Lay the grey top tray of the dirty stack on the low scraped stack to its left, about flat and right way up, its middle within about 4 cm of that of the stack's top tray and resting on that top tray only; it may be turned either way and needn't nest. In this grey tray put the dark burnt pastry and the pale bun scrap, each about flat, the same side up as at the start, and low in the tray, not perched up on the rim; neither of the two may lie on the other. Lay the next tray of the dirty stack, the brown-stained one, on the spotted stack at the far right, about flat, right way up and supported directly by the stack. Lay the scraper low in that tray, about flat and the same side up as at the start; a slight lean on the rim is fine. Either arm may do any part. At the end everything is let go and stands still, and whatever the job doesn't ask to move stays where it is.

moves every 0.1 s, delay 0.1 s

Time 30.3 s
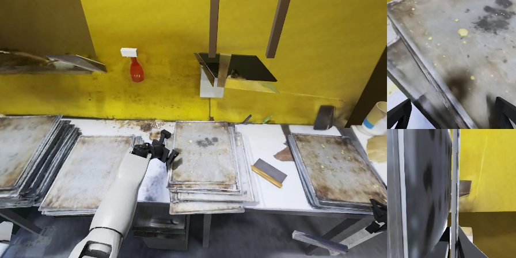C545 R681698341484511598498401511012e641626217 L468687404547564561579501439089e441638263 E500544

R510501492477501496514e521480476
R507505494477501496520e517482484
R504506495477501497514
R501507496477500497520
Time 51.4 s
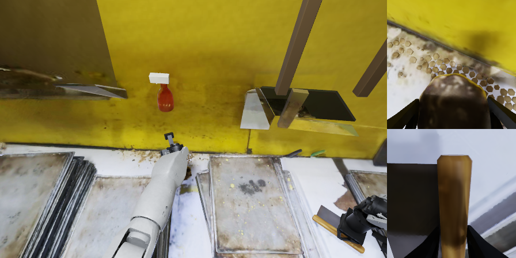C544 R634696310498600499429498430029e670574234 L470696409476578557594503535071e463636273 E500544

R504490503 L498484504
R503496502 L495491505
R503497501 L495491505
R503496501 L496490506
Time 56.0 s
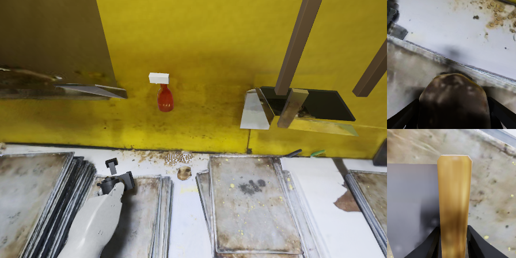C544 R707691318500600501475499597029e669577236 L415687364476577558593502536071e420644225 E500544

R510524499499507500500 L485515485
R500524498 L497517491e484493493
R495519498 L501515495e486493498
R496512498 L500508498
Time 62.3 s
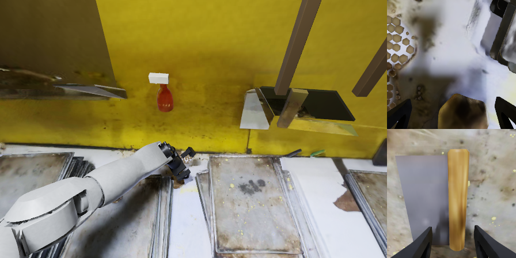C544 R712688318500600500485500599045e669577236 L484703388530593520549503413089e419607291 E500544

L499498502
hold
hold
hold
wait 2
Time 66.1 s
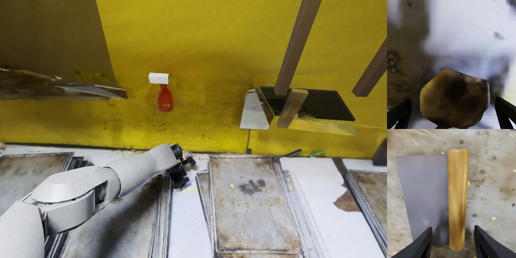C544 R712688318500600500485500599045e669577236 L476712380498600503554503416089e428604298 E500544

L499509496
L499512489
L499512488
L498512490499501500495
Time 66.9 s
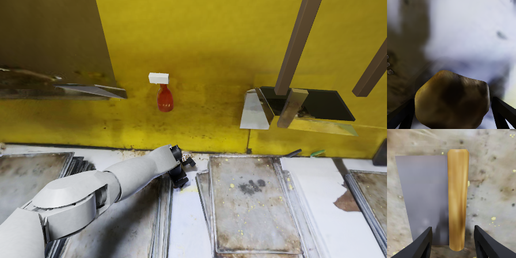C544 R712688318500600500485500599045e669577236 L476713379500600503554503416080e428606296 E500544

L497510493500501501492
L497510494501501501492
L496510496501501502492
L496510496501501502492
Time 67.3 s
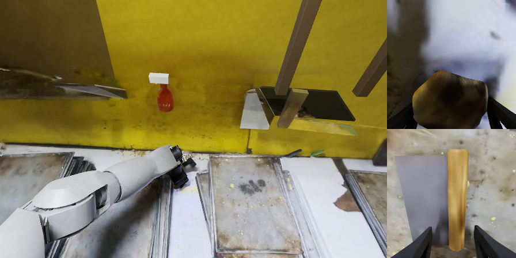C544 R712688318500600500485500599045e669577236 L477713378500600502555501416070e428606296 E500544

L495510497501501502492
L494510497501501502495
L494510497501501502495
L494504497501501502506
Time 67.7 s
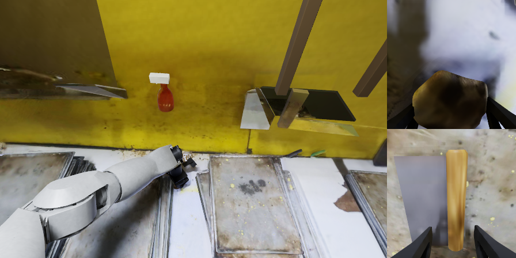C544 R712688318500600500485500599045e669577236 L477713378501600501555501416068e428606296 E500544

L494498497
L500494499
L508491502
L508481504
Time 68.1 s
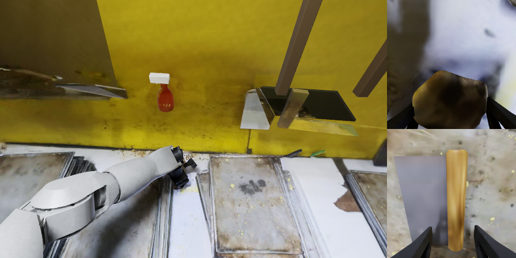C544 R712688318500600500485500599045e669577236 L477713377499600502554503416068e427605296 E500544

L504471504
L502463503
L495459507
L492455510
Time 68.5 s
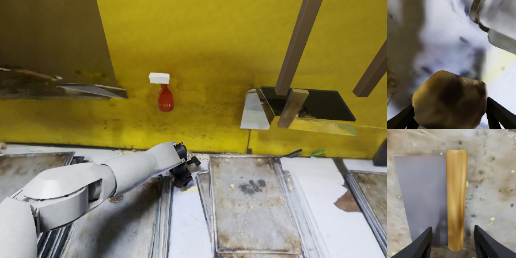C544 R712688318500600500485500599045e669577236 L481705375499600501553501415068e424598300 E500544

L495450511e484447518
L499463509e490465511
L499479508
L499495504
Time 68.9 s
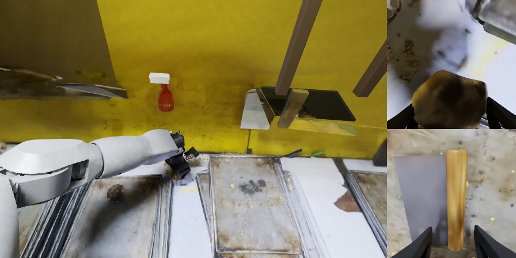C544 R712688318500600500485500599045e669577236 L480691378499600503553503416068e420584305 E500544

L497504497
L498504496
L499502499
hold
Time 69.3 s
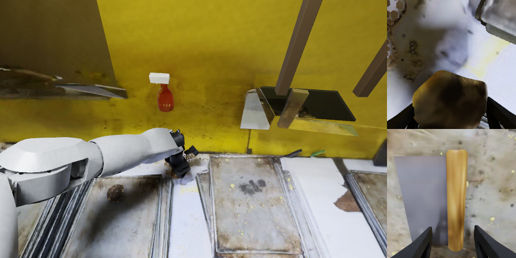C544 R712688318500600500485500599045e669577236 L480691378499600503553503415068e419583305 E500544

hold
L490499495500496500500
L480498490500492500500
L468497484500489501500
L464495483500487502500
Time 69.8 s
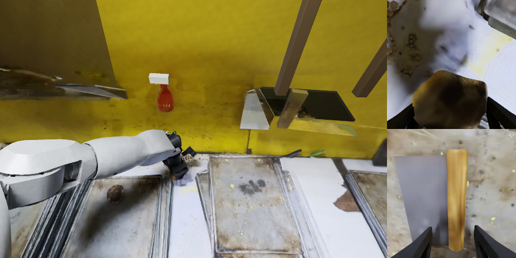C544 R712689318500600501485499599045e669577237 L476692376500600504559503419068e415582303 E500544

R498497499 L466493479498487500500
L466494480498487501500
L465494482499487502500
R500502499 L468495479498487500500
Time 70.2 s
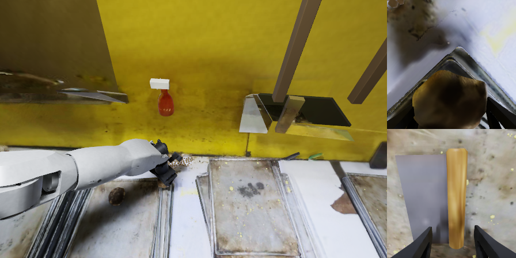C544 R712695320500600500483500599045e669582240 L462697367498600504574504433068e406585293 E500544

R499503500 L466496481499488500500
R499503500 L465496481499488501500
L466497481499487500500
L467496482500487500500
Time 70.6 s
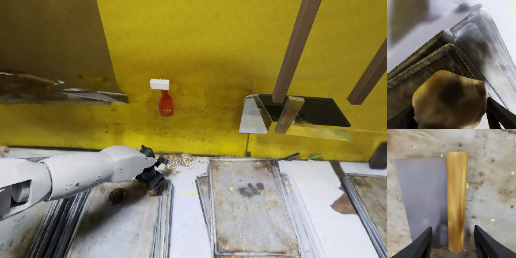C544 R706697314500600500485500599045e662583235 L445697360497600502583504445068e391583288 E500544

L473504485500490500500
L479513487500493500500e489517478
L490515492500496499500e496521484
L498515494e501518490
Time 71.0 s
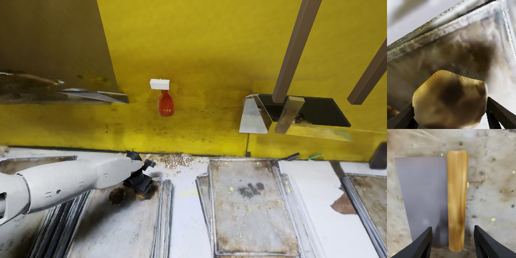C544 R706697314500600500485500599045e662583235 L435698356497600503590504457068e384585280 E500544

L499513492
L499506496
L502500500499501500522
L503497503500501500522
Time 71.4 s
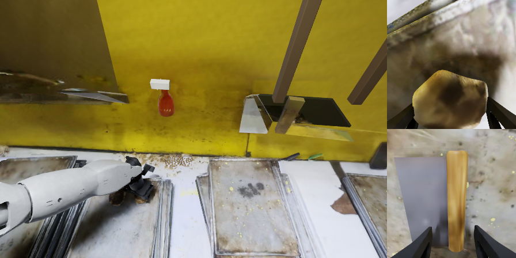C544 R706697314500600500485500599045e662583235 L434703353498600501590503457072e384589278 E500544

L502497503501500500514
L501498501
hold
hold
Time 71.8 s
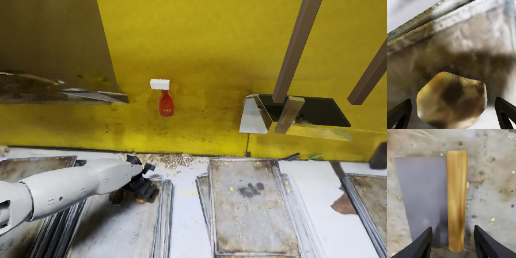C544 R706697314500600500485500599045e662583235 L435702354497600502590503457089e384589278 E500544

hold
L500495500
L500491500
L501482500
L500474501
L497465499
L497459495
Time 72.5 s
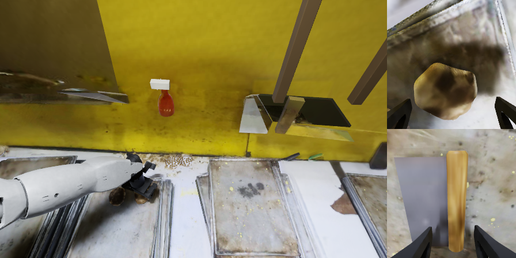C544 R706697314500600500485500599045e662583235 L436697353498600501590503457089e382585278 E500544

L498461486
L497464482
L497478488
L497492494
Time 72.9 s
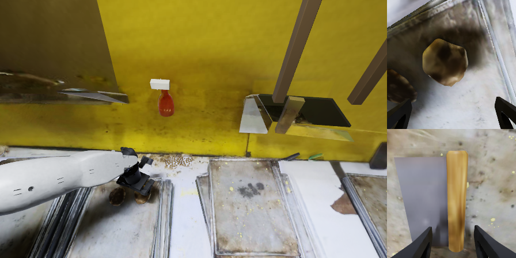C544 R706697314500600500485500599045e662583235 L436683349498600503590503457089e376575276 E500544

L496500499
L500500498
hold
hold
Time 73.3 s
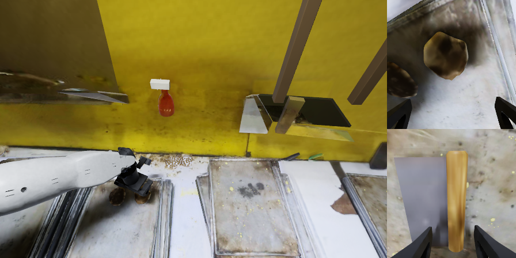C544 R706697314500600500485500599045e662583235 L435682348498600503591503458089e375574275 E500544

hold
hold
hold
hold
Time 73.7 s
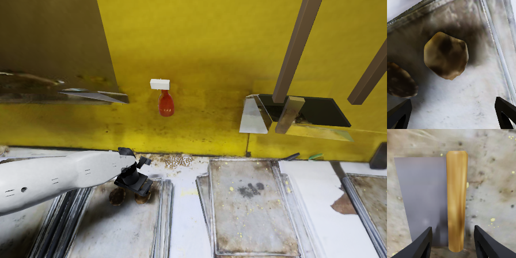C544 R706697314500600500485500599045e662583235 L435682348498600503590503458089e375574275 E500544

hold
hold
hold
hold
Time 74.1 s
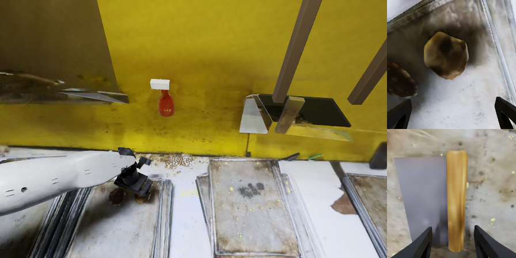C544 R706697314500600500485500599045e662583235 L435682348498600503590503458089e375574275 E500544

hold
hold
hold
hold
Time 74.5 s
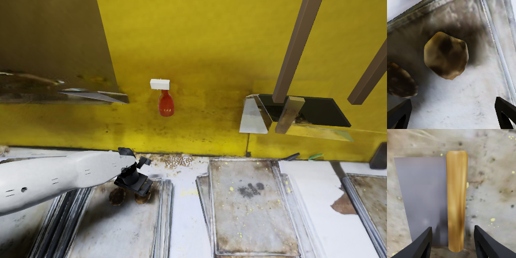C544 R706697314500600500485500599045e662583235 L435682348498600503590503458089e375574275 E500544

done
